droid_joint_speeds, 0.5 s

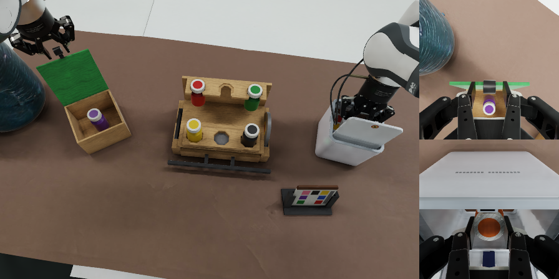R joints 1 28 3 -89 4 97 12, 592 -348 94, -34 6 -94, -15 -99 -1, 38. L joints -8 2 7 -109 9 124 -38, 626 468 244, 21 16 -97, 59 -81 0, 45. Camera 181 24 777, 42 4 -91, 13 -99 1

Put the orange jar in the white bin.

[0.01, 0.00, -0.01, 0.01, 0.00, 0.00, 0.00, 1.00, 0.00, 0.00, 0.00, 0.00, 0.00, 0.00, 0.00, 0.50]
